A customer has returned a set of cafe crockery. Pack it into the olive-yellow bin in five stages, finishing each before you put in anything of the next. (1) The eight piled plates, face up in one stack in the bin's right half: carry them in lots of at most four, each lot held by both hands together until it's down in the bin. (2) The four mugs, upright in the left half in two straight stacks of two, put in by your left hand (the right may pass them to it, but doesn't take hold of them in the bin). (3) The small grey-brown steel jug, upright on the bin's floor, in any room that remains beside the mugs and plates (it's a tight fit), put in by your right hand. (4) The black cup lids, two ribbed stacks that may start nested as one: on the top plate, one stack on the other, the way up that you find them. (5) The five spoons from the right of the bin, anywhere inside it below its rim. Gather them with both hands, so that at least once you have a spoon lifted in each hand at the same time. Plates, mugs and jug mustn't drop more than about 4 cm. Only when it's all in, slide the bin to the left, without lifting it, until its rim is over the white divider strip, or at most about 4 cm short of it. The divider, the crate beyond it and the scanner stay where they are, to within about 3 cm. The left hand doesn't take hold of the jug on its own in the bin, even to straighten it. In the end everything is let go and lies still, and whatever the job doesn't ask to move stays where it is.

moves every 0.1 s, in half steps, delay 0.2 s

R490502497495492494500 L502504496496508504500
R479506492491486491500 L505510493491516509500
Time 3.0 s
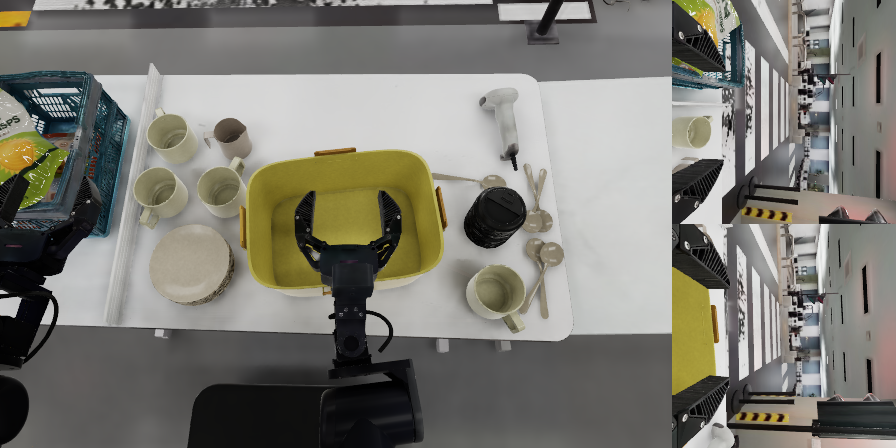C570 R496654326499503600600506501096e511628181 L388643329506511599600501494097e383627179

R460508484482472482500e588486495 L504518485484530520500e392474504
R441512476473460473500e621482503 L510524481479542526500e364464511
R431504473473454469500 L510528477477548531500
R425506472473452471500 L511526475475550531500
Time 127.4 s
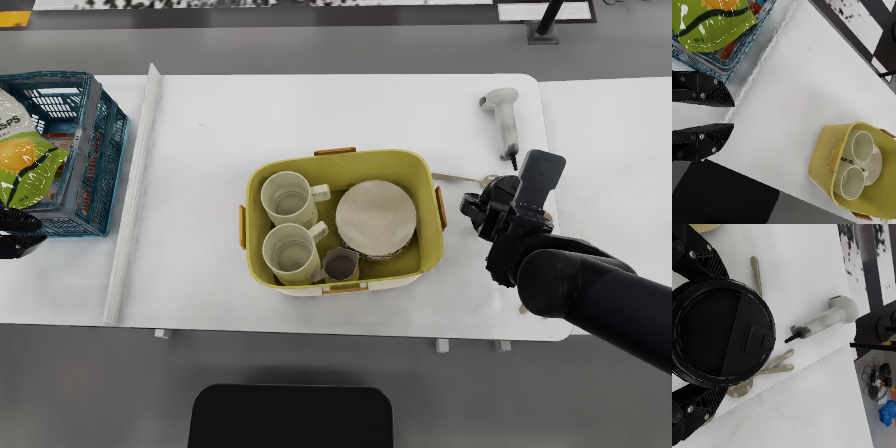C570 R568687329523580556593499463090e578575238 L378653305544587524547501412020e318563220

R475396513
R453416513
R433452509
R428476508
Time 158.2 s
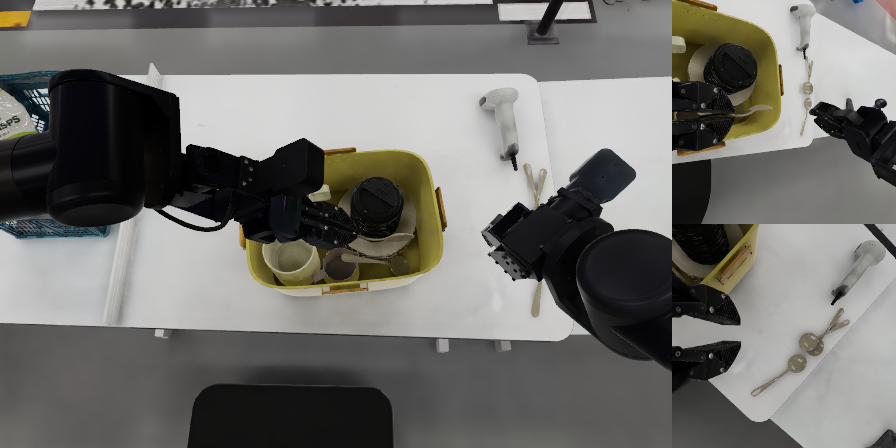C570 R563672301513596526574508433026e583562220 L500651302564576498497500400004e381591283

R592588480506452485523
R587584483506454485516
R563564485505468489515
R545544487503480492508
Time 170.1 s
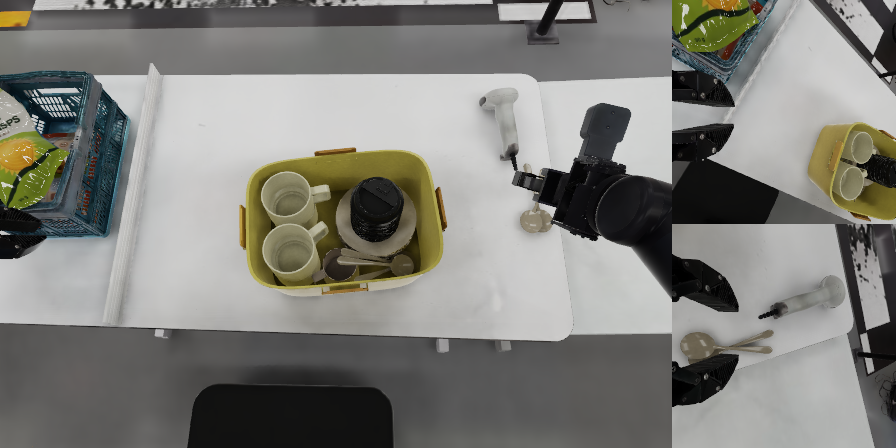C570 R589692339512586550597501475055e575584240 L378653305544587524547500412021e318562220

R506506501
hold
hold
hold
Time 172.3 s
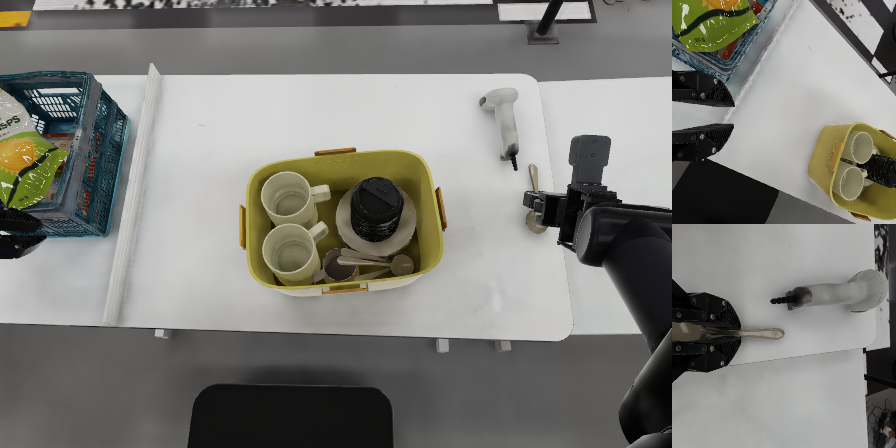C570 R592708340506585553599500490007e568594246 L378653305544587523547500412021e318562220

R502408504500510502494
R498390496500516502494
R495374490500526502494
R494370481498536504494
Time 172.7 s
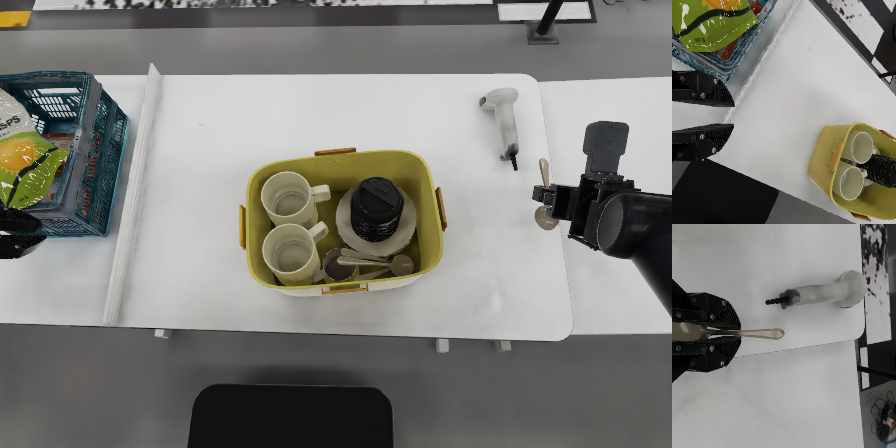C570 R593692338509586551598500482007e575584240 L378653305544587523547500412021e318562220

R490368479498536504494
R494370479498538502494
R469394477500534502494
R449416477500530502494
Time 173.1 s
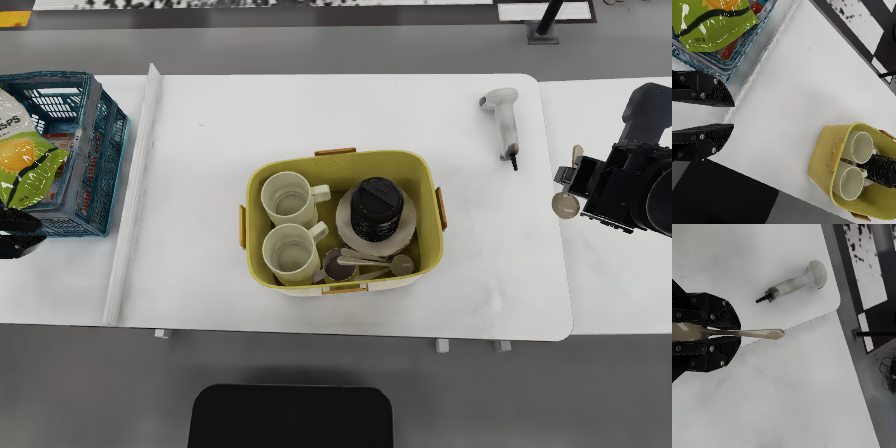C570 R592667331522588542588500453007e581571231 L378653305544587523547500412021e318562220

R410458469498524504494
R388484472500520504494
R371504464498516504494
R367510462498514502494
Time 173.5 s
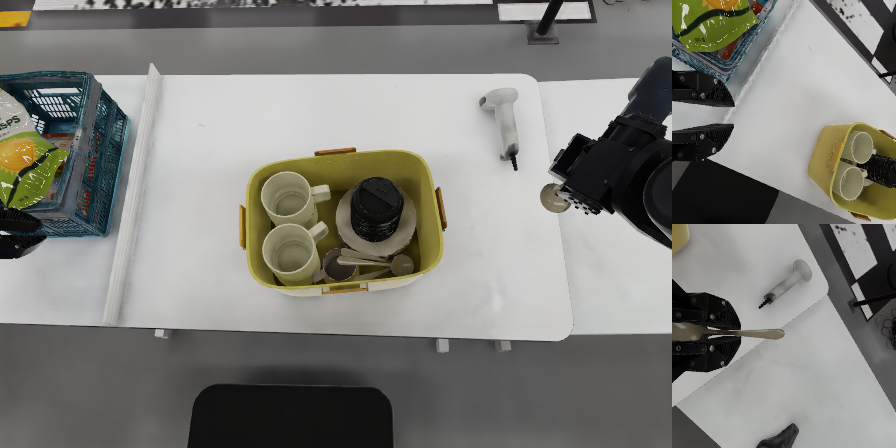C570 R578656325530588537576501435007e582567227 L378653305544587523547500412021e318562220

R365510462498514504494
R365510464498516504494
R367508464498516504494e472590537
R363510462497516506494e463598544
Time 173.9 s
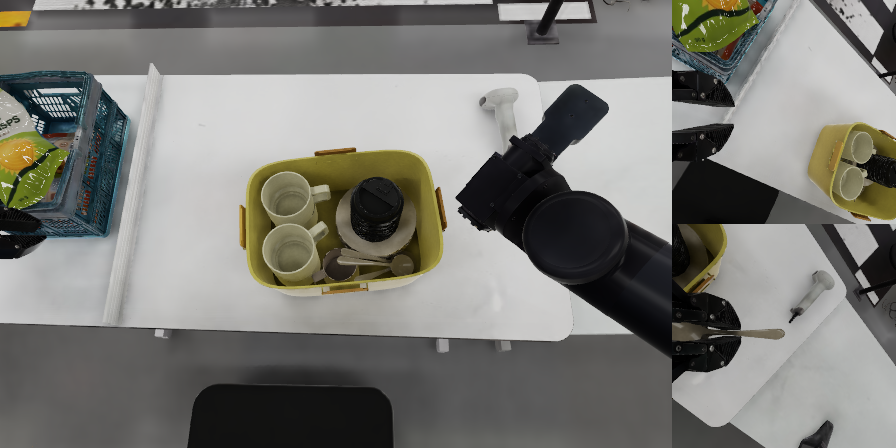C570 R553658317534589531566500425007e580574232 L378653305544587523547500412021e318562220

R367510462499518506494
R368508466498516504494
R375500463500520498494e396394716
R371496456499522492494e354394731
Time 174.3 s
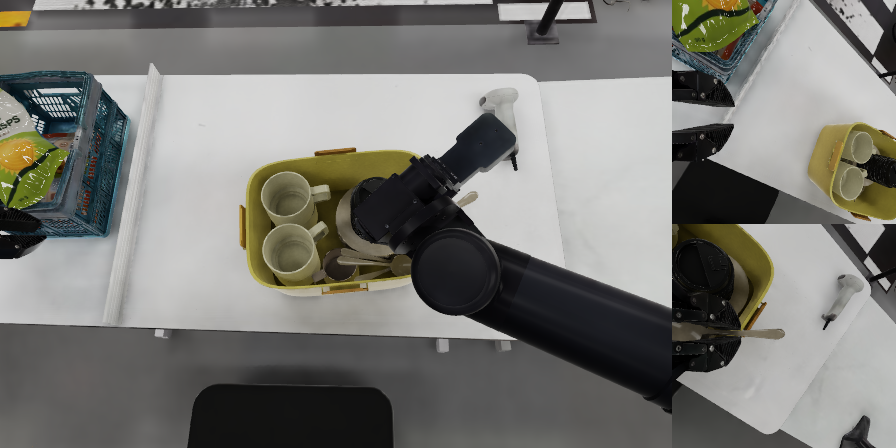C570 R525661310530592524557503418007e568582251 L378653305544587523547500412021e318562220

R412490463500520484494e354404695
R457484478504514479494e372422638
R492484499507504487494e434456561
R498492504
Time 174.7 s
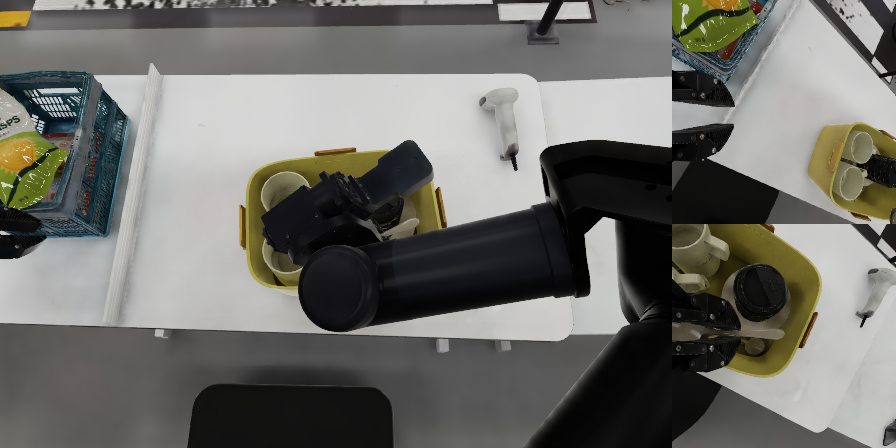C570 R508662303535592519547500412007e555575272 L378653305544587523547500412021e318562220

hold
hold
hold
hold
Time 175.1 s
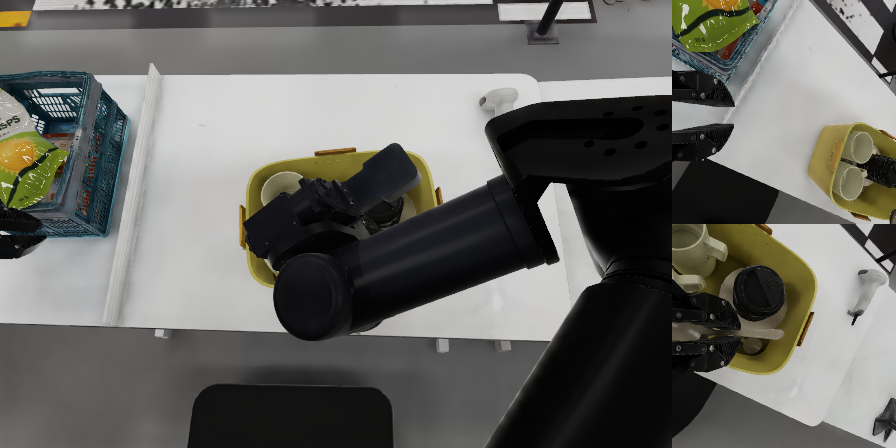C570 R507661304536591521548501412007e551572277 L378653305544587523547500412021e318562220

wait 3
R504504500497510506494
R506508499495518513494
R510518501492534523494
R514526499489546531494e551538448
R514546502493540527494e539544452
R509560507496528521494
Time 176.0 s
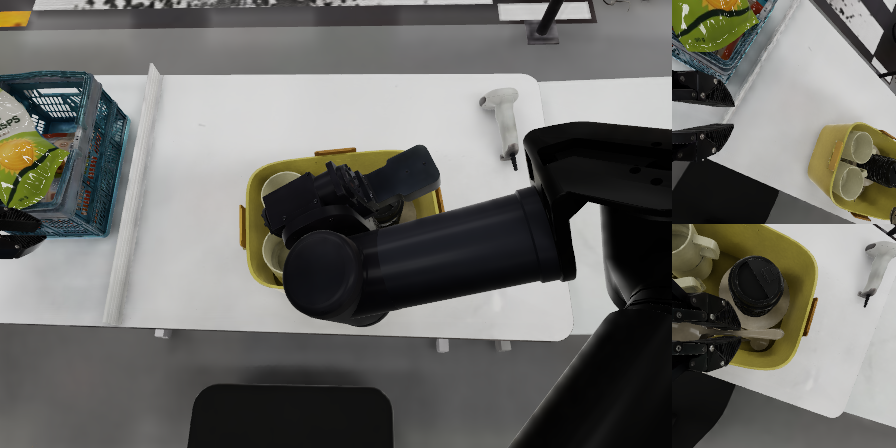C570 R510665302525596507527500404007e556577271 L378653305544587523547500412021e318562220

R508582497495516511494
R510590497498506504494
R503580494
R503566494
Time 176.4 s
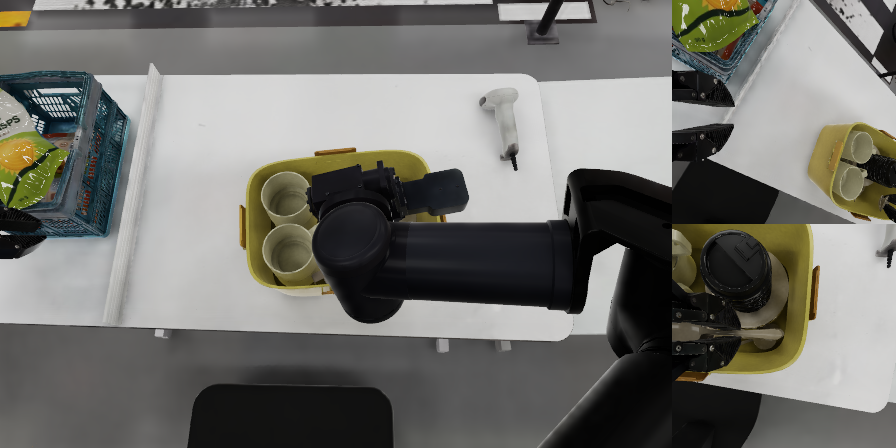C570 R511680304517599504515501401007e559587264 L378653305544587523547500412021e318562220

R500542500e490538485
R500526498e494530485
R500514498498502500514
R500504500500500500511
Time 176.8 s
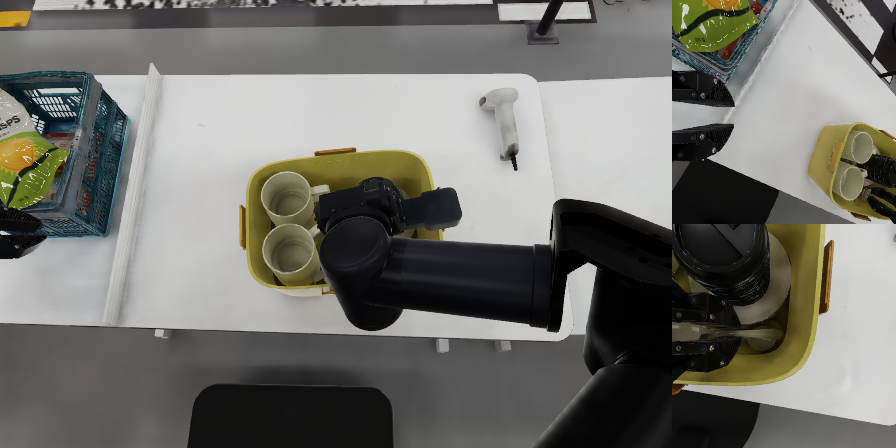C570 R512689303517599503515500401007e558593261 L378653305544587523547500412021e318562220

R498500502500500500508
hold
hold
hold
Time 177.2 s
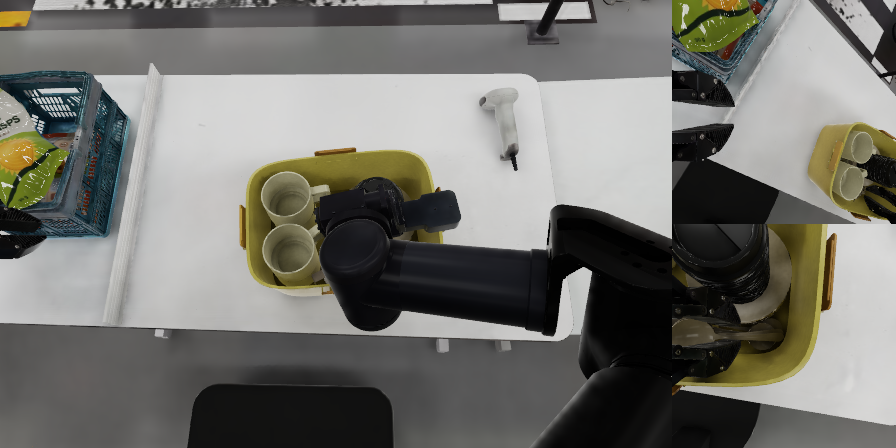C570 R512690303517599502515500401016e558594261 L378653305544587523547500412021e318562220

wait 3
R500490500
R500482500
R502454502
R504434502
R507414507502500502500
